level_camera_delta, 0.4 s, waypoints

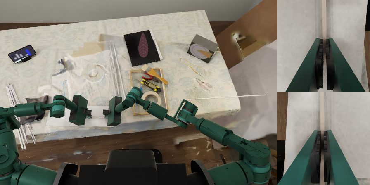R -189 1122 328, -50 87 1, 2 0 100, 4. L -299 1127 330, 26 96 -1, -2 -1 -100, 4. Camera 1155, 1 92 40, 100 -1 0

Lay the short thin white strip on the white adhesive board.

R497503499500500500496 L497504500500500500496
